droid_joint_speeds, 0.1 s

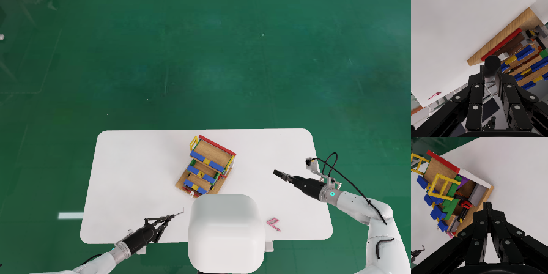R joints -88 25 103 48 -32 -60 51, 532 -298 243, 55 58 -60, 15 -77 -62, 0. L joints 131 -26 -82 -79 -56 42 -46, 350 172 82, 63 -60 -49, 76 37 53, 15. Camera 75 8 1393, 47 1 -88, 4 -100 1

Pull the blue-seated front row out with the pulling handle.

[0.00, 0.00, 0.00, 0.00, 0.00, 0.00, 0.00, 1.00, 0.03, -0.05, 0.05, -0.01, -0.25, -0.03, -0.41, 1.00]
